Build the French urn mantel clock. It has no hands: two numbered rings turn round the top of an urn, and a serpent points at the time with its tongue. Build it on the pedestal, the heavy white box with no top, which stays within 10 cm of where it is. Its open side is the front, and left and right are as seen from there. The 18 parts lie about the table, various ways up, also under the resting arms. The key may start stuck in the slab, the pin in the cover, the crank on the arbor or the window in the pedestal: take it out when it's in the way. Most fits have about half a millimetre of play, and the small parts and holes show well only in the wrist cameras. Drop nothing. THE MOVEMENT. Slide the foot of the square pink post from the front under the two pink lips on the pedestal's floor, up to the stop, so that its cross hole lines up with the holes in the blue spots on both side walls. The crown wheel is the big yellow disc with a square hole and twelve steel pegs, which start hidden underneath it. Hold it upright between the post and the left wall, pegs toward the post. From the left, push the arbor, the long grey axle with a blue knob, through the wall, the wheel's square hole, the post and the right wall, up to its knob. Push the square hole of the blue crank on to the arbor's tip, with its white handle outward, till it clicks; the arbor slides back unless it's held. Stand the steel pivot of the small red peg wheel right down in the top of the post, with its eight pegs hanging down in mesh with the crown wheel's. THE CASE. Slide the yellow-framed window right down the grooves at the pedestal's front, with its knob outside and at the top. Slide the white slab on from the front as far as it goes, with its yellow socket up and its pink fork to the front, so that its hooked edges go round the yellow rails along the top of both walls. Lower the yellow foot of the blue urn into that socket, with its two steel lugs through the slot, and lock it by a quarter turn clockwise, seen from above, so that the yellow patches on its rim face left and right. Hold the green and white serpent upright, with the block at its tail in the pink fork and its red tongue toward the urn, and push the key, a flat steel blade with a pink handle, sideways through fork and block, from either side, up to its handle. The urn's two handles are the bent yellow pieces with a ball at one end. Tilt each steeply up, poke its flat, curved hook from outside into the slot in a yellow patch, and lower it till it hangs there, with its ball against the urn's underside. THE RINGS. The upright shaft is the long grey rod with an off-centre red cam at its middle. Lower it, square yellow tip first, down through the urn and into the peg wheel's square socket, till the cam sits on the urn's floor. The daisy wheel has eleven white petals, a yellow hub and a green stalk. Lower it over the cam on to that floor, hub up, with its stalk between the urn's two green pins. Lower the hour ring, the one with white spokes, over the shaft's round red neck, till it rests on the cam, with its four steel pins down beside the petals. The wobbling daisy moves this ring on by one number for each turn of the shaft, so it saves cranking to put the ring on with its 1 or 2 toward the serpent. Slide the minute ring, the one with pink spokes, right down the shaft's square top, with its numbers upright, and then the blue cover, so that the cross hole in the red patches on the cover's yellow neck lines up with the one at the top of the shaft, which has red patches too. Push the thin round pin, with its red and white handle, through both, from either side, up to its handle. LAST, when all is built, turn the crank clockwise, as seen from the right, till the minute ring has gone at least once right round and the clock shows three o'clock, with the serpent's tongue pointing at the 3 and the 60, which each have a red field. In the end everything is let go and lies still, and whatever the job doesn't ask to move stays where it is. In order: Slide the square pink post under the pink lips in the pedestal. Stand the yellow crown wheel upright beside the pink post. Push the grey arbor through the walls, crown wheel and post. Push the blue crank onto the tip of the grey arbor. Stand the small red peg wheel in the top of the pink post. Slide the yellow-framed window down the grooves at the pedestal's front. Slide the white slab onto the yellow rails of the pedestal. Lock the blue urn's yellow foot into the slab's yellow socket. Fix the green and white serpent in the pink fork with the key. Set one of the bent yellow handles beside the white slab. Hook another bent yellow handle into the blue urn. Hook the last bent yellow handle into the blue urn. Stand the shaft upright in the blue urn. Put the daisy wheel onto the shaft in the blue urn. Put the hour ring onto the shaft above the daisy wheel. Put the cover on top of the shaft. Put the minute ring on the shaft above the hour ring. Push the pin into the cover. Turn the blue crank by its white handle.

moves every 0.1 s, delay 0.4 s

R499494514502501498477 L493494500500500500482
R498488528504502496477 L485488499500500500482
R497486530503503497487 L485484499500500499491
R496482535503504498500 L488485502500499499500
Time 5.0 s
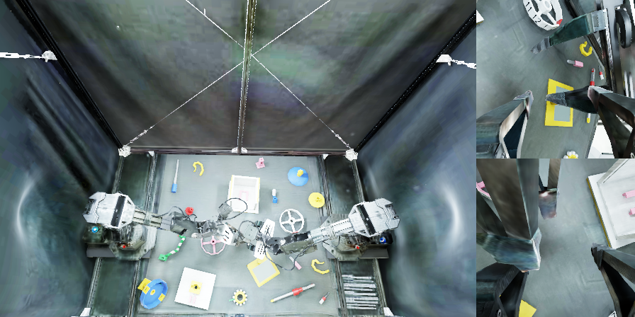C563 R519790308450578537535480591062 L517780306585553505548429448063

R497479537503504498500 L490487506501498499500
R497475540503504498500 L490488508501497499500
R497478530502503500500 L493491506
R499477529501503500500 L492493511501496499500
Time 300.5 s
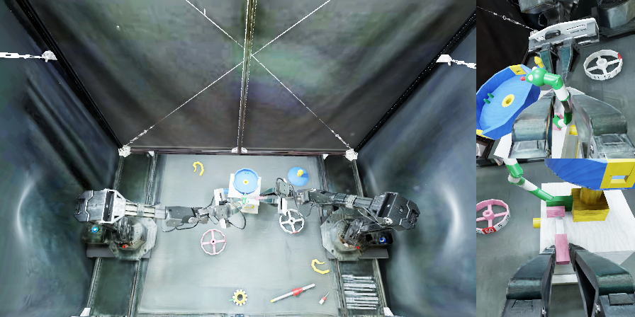C563 R529778343410543511512499599013 L516759334592524533522538410010

hold
L500501501
hold
L500502502
hold
L500501502
L500501502
L500501502
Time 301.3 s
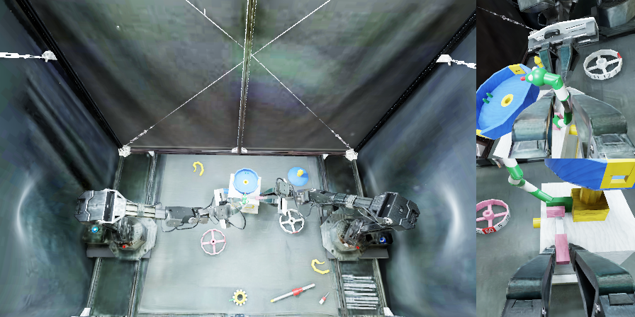C563 R529778343410543511512499599013 L516760334592524532522539410010

L500502502
L500502502
L499501502
L499501502
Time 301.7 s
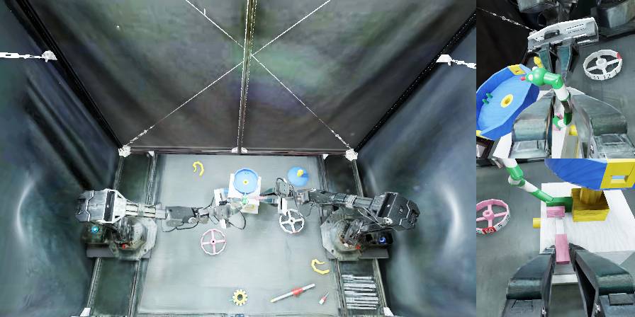C563 R529778343410543511512499599013 L517760334592523532522539410010

L499501501
L499501502
L500501502
L499501502
L499501502
L499502502
hold
R498500500500500498490
R495501500500500496490 L499501502
R495499501500500497490
R497499501 L500500502
R498498502
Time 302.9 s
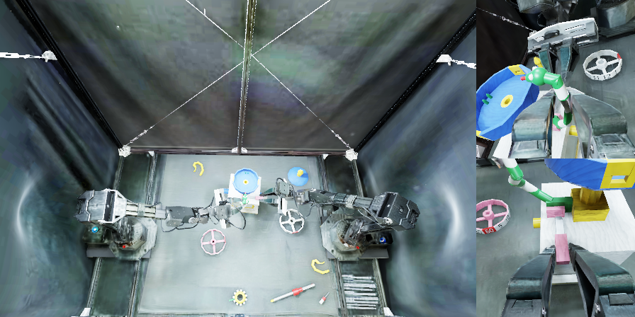C563 R529779343410543511512499599013 L517760334592523532522539410010

R499499502
R499499502
R499498502
hold
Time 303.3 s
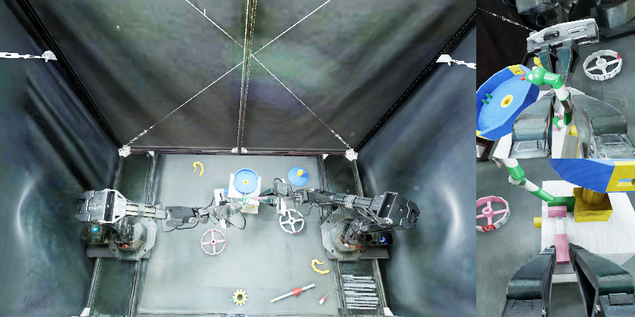C563 R528779343412546511511498599013 L517760334592523532522539410010

hold
hold
hold
hold
hold
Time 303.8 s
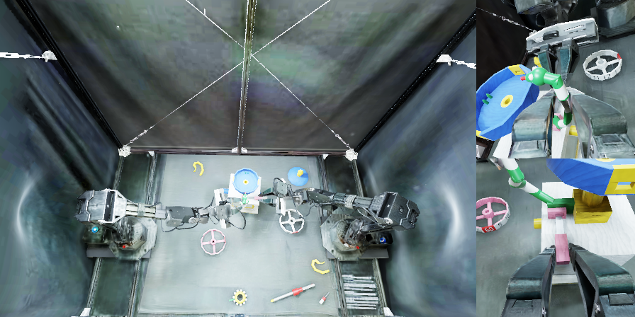C563 R528779343412546511511498599013 L517760334592523532522539410010

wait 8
R499500500
R499500500
R498500501
R497500500
R498501500
R498501500
R497500500
R497500499
R497500499
R497500500
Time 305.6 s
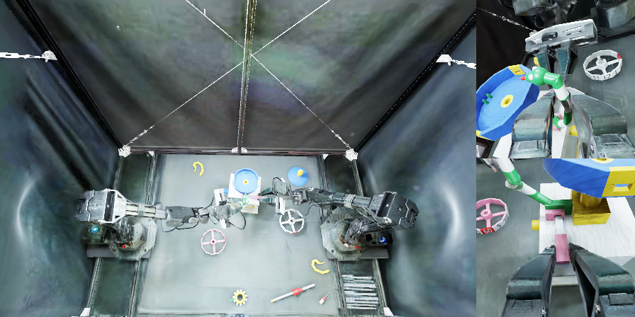C563 R527779344412546511512499599013 L517760334592523532522539410010

R497500499
R497500500
hold
hold
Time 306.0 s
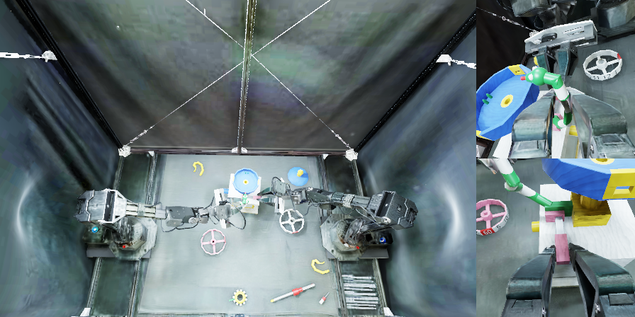C563 R526779344412546511512499599013 L517760334592523532522539410010

hold
hold
R499500499
R498499500
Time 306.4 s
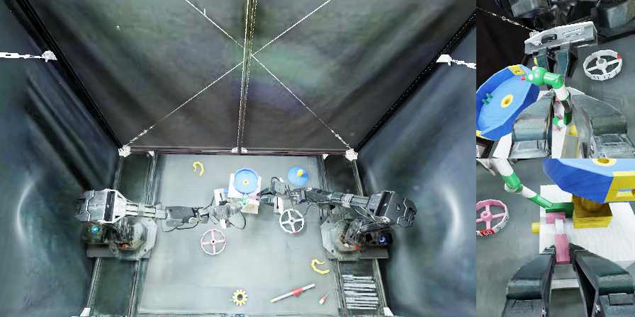C563 R526779344412546511512499599013 L517760334592523532522539410010

R497500500
R497500501
R497500501
R498500500
R498500500
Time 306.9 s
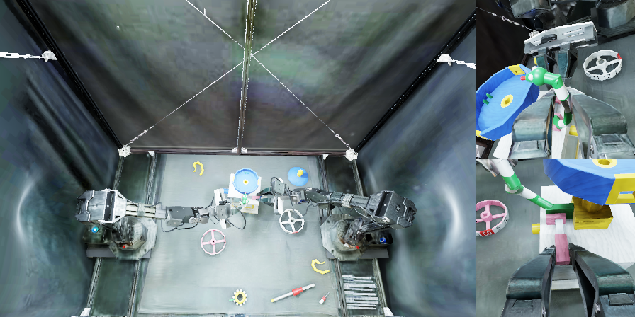C563 R525779344412546511512499599013 L517760334592523532522539410010

R497500500
R497499501
R497499501
R497500501
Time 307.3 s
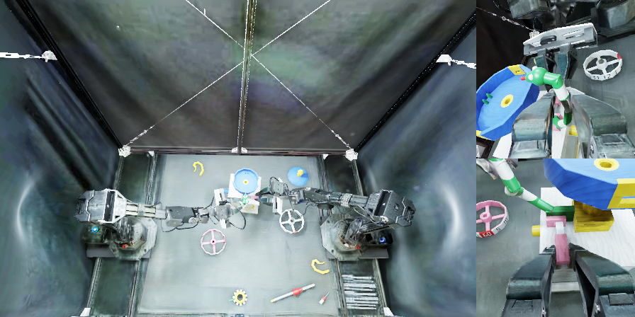C563 R524779344412546511511499599013 L517760334592523532522538410010

R496500501
R495500501
R494499500
R494499501
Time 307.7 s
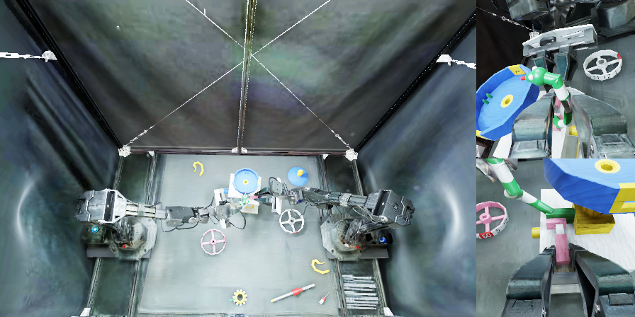C563 R523779344412546511511499599013 L517760334592523532522538410010

R494500501
R494500501
R493500501
R493499501
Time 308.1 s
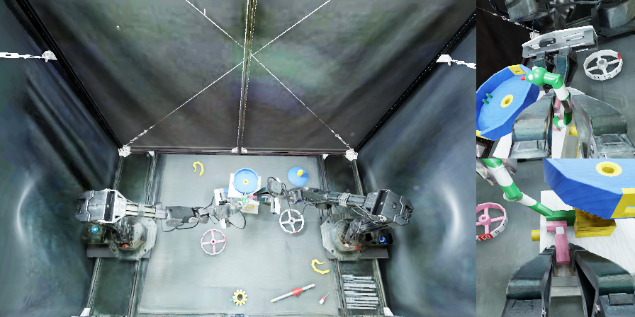C563 R522779344412546511512499599013 L517760334592523532522538410010

R493499501
R494500500
R495499500
R496498500
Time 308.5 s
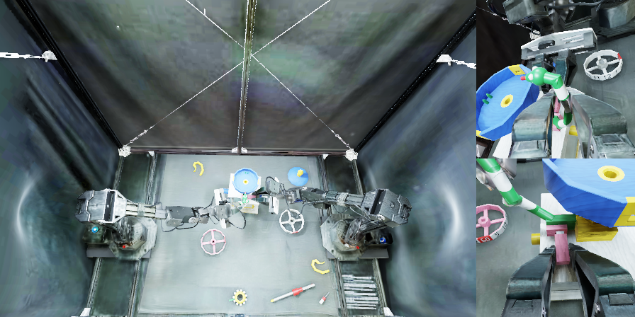C563 R521779344412546511511498599013 L517760334592523532522538410010

R496499499
R496500499
R496499500
R496499499
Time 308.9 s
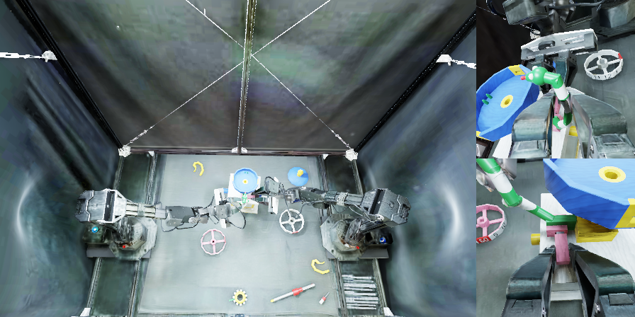C563 R520779345412546511512498599013 L516760335592523532522538410010

R497499500
R496498500
R497500500
R497500500
R497500500
R496498500
R496499499
R496498500
R497499500
R496499499 L500500500500500499514
R497500500 L501501499500500499512
R496499499 L500500499500501499509
R498499499 L502494494
R498500499 L502494493
R497499499 L502495495
R498499499 L495494493
R498500500 L490492492
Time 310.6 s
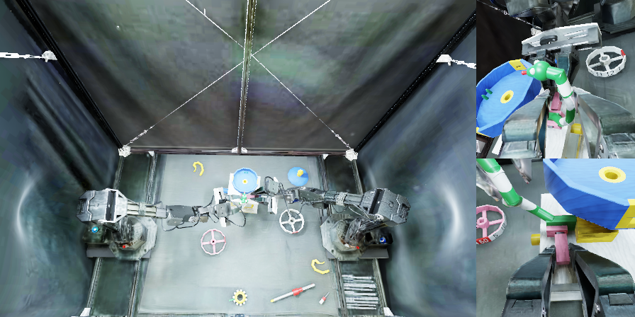C563 R520779345412546511512498599013 L516762336591524534523538410021

L490494493
R498500499 L491494494
R498500499 L491496495
R498499499 L491497495
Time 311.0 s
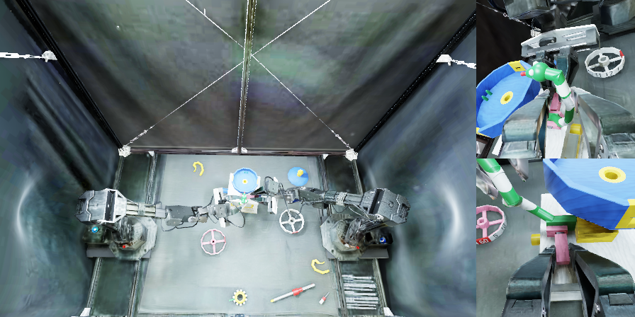C563 R520779345412546511512498599013 L515761335591524533522538410021

R498500499 L492496494
R498499499 L492497494
R498499499 L492497495
R498499499 L493498495
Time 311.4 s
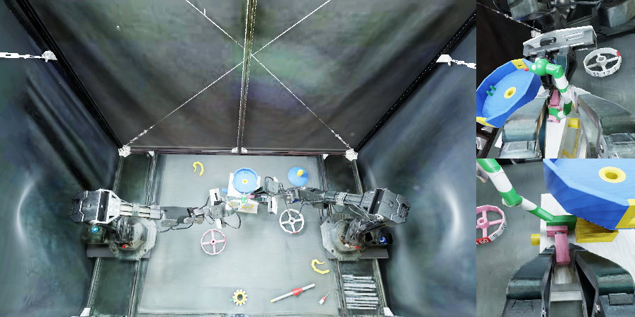C563 R520779345412546511512498599013 L512759334592523533523537410021

R498499499 L496498496
R498499499 L499499497
R498499499 L500500497
R498499499 L500500497
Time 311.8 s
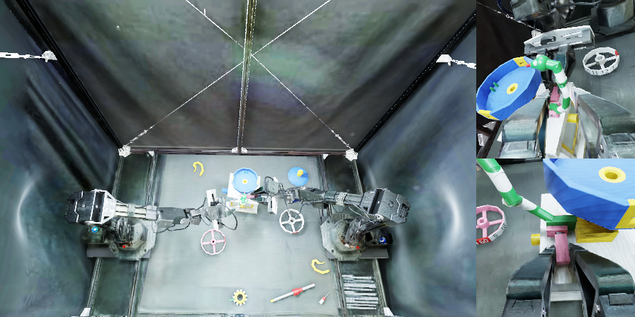C563 R520779345412546511512498599013 L509758333592523533523537410021

R498500499
R498500499 L500500498
R498500499
R498500499
R498499499
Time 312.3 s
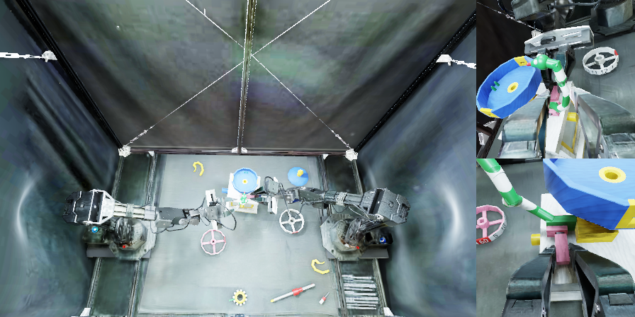C563 R520779345412546511512498599013 L508758333592523533523537410021

R498500499
R497499499
R498499500
R498500499
R498499499
R498499499499500500507
R497498500
R497498500
R498498501
R497498501
R498498501
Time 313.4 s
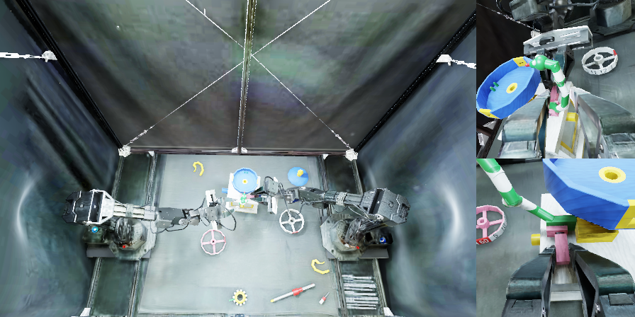C563 R519779345412546511512498599013 L508758332592523532522538410021

R498499500
R498499500
R498499501
R498499500
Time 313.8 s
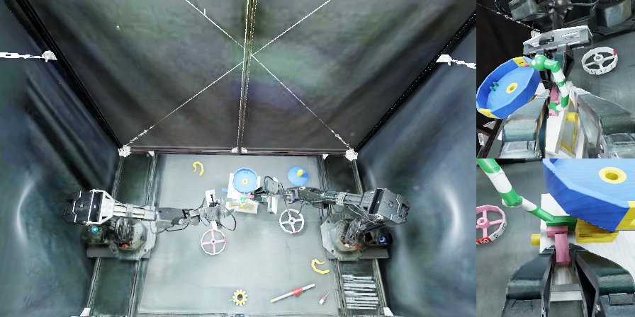C563 R519779345412546511512498599013 L508758332592523532522538410021

R498498500
R498498500
R498499500
R498498500
R498498501
R498498501
R498499500
R498498501
R498499500
R498498500
R497498500
R497499500
R497498501
R497498500
R497498500
R497498500
R498499501
hold
R498499500
R498499501
R498499501
R498498501
R499498500
R499499500
R499498500
R499499500
hold
R499499501
hold
R498498501
R498498501
R499498501
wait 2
R499499500500500500514 L495506500504501504519
R499499501500501500510 L489514499508502507519
R508495500500501500505 L483522498511504511510
R516491497 L479525497513506513500
R527486496 L476527498513507514500
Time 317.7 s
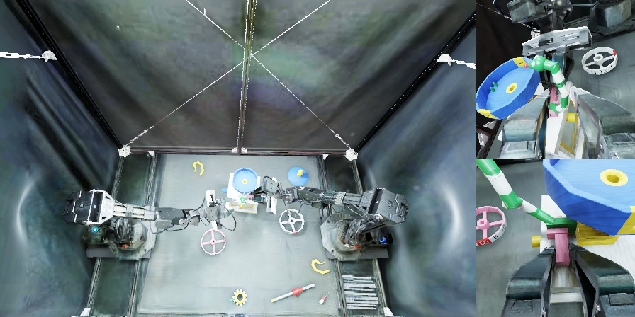C563 R518779345412546511512498599016 L508758332592523532522539410026

R534486496 L475528498514507514500
R519489490501503498516 L478527500512508515500
R501493481503505496516 L481527501510508516500
R492499466502505493509 L484524504507508516500
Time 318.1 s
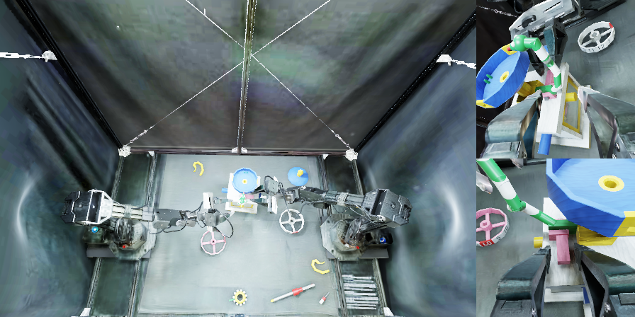C563 R520776344412546511512499599024 L503766331590531531510553416040

R492500458500504492500 L486522506504507516500
R495499469499504494500 L490516506502505512500
R501502470499503493500 L492511506501505510500
R506504468498502491500 L494507505501505510500
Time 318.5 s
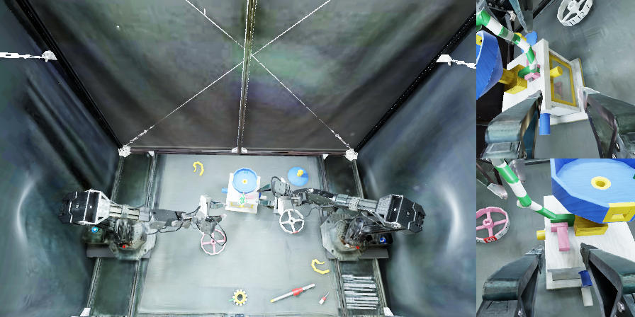C563 R525772342413547515516497599038 L497775329587542527492565425040

R507505461498501490500 L495506507501506511500
R505502472499500493500 L497503505500503507500
R509503474499499492500 L497502505499503507500
R513504472498499491500 L495504505499504508500
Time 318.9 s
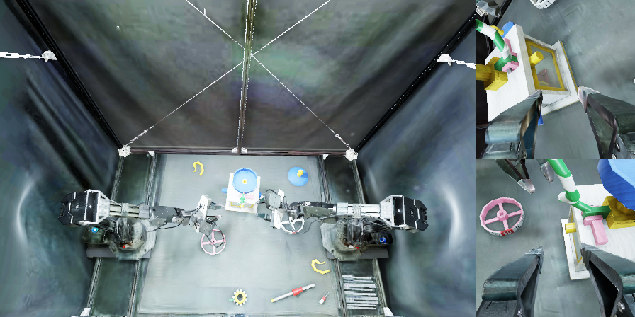C563 R524774328420557518520497598039 L493783329580557521472565430040

R515506463497497490500 L494504507499506510500
R510504472497497493500 L496502507500504507500
R513504475498497492500 L496502506498504507500
R518505473498497490500 L494502505498505508500
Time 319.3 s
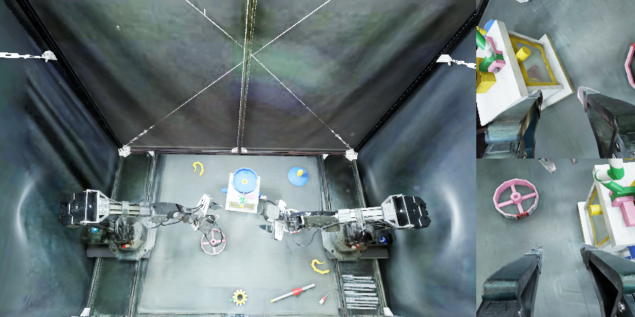C563 R527776317426566517520497598039 L491786330574566515459561432040

R521508466498495489500 L491503506497506510500
R515505474499496492500 L494502506498504508500
R517505477499496492500 L493501505497504508500
R522508476499496490500 L492499506497506508500
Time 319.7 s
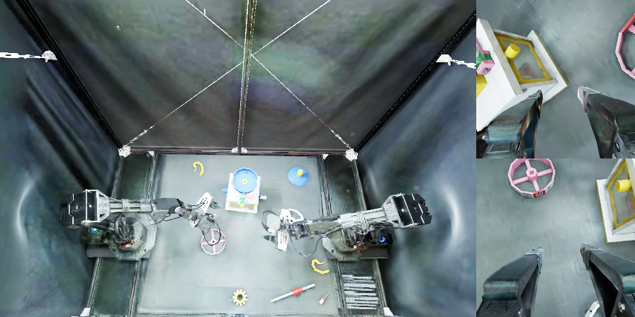C563 R532779307434574512516498599039 L489787330568573509448557436040

R526509471498494488500 L489500506496507510500
R519505478499495492500 L492500506497504507500
R521506481500495491500 L491497505496504507500
R525508480500494489500 L489496505496506508500
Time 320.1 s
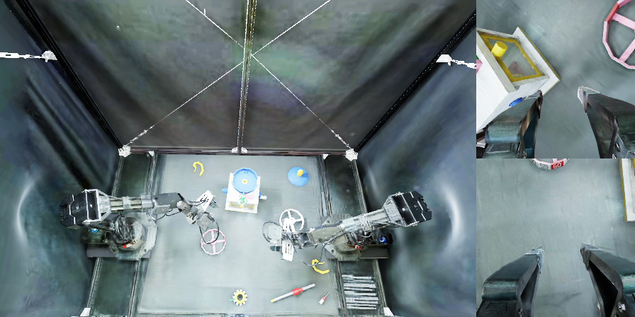C563 R538782297443582508512499599039 L486788331560580503437549440040

R530511475499493487500 L486496507495507509500
R521507483500495492500 L490497505496504506500
R523508486501495491500 L489495506496505506500
R529510485501494489500 L487493506495507508500
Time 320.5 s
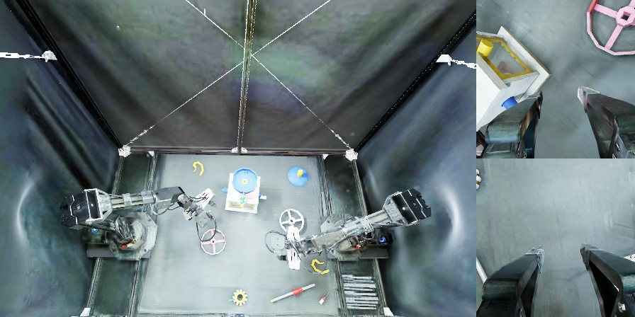C563 R547785289454589503506500600039 L482788332552585495428540444040

R533512483501493487500 L485492508494508509500
R537514483501492486500 L482490511494509509500
R540516486502492484500 L481489513493509509500
R539517489503493484500 L483489514493508508500
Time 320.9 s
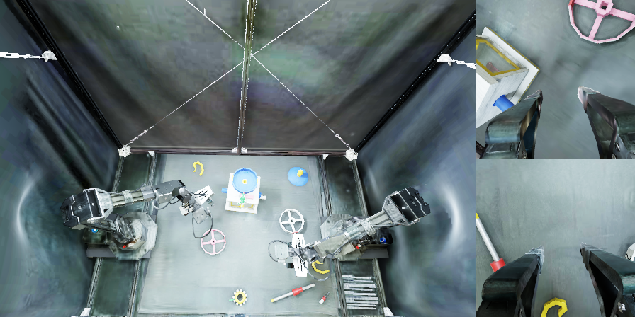C563 R554788283463593500501500600039 L478787332545589489421533448040

R541517492503493484500 L483488521493508508500
R543518494504493484500 L482488528492509509500
R541516497504493485500 L483488529493508508500
R540514498504493485500 L487492534495506506500
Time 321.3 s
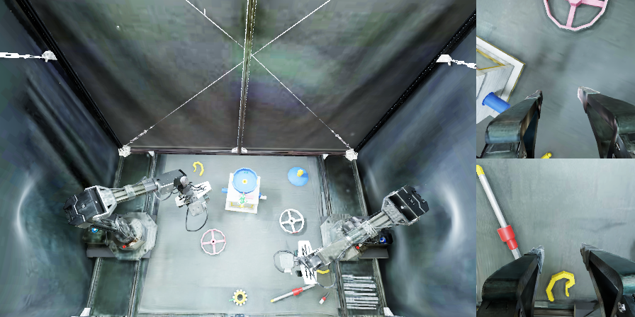C563 R567791275480598498492501600039 L471783336531592477411519458040

R540513500505493484500 L492497537496505505500
R541512501505493484500 L494500541497503505500
R542511502505492484500 L496504542498501503500
R542509503505493485500 L499507542500500502500
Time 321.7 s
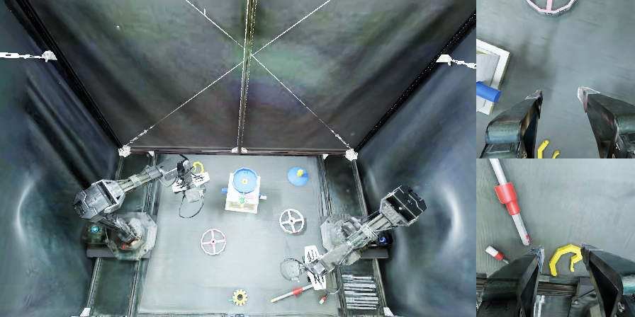C563 R580796272497600499485500599039 L465780344518593468406507468040

R541508504505493485500 L501510541
R529506505504495489500 L501512541502499500500
R516504506502497494500 L501513540503499500500
R508503506502498497500 L501514540503499500500
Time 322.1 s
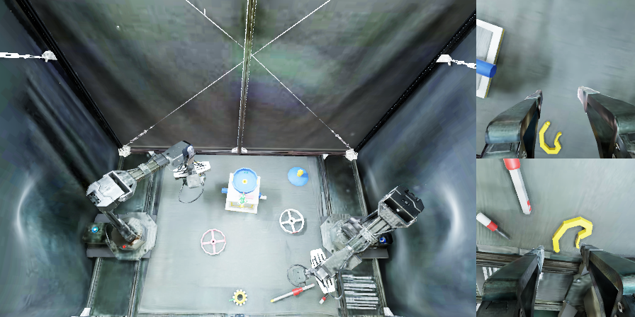C563 R593798271514599504478499597039 L463781358511593465404501472040

R506503506502498498500 L500516540503499500500
R505503506 L499516540503498500500
R504503506 L497515538503498500500
R504503505 L498509527
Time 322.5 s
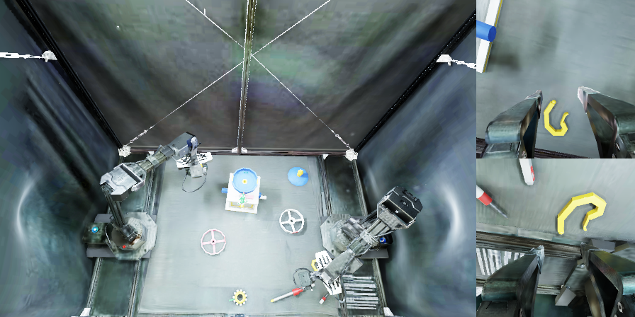C563 R600799271523597507473500596039 L463786370510594467404500472040

R503502503 L497507522
R502501502 L497506520502499499500
L496506519
L496504517
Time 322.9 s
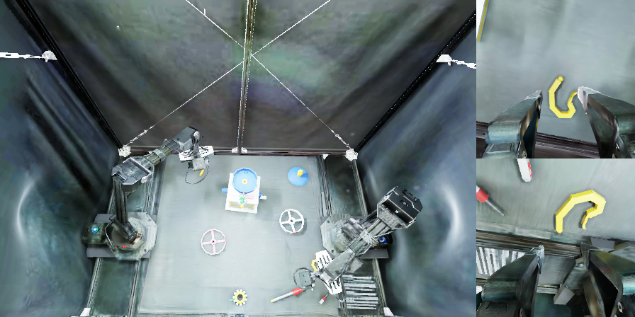C563 R601800272524597508472499596039 L463793384509595471404500471040

L497503514
L497501512501499499500
L497500511
L497500510
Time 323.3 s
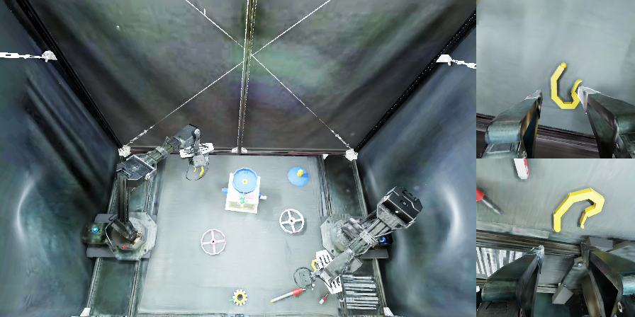C563 R602800272525597509472498596039 L463797390509596473404500471040

L497500510
L497500510501499500500
L497498508
L498497505
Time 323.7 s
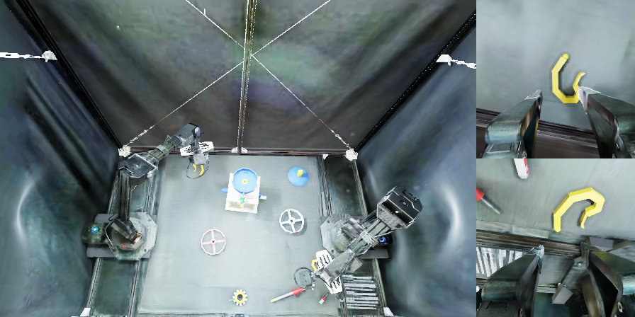C563 R602800272525597509472498596039 L463799393508596473404500470040

L498495504
L498495504
L498496503
L500496501
